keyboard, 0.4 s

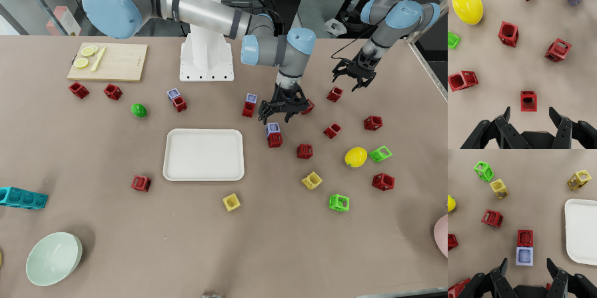R 233 624 401, 3 97 -24, -99 -1 -13, 88. L 563 622 603, 0 100 0, -83 0 55, 88. Camera 700, 4 91 41, 100 -5 0

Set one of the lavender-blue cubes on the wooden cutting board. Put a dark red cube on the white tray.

R> d5 f14 s1 e2 x16 L> f14 w1 x16
